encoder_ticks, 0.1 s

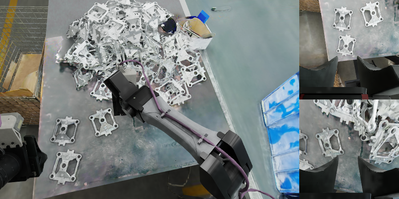R joints 31 115 96 -39 8 34, 421 20 116, 53 17 -83, -3 -98 -22, 46. L joints 17 71 80 -64 16 21, 279 278 249, 62 -10 -78, -17 -99 0, 46. Camera 124 -4 763, 43 -11 -90, -25 -97 0
2398,3352,3146,1605,2134,2436,46,2239,2857,2963,1325,2234,2291,46

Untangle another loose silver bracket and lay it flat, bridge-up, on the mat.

2344,3278,3034,1647,2088,2474,46,2239,2857,2963,1325,2234,2291,46
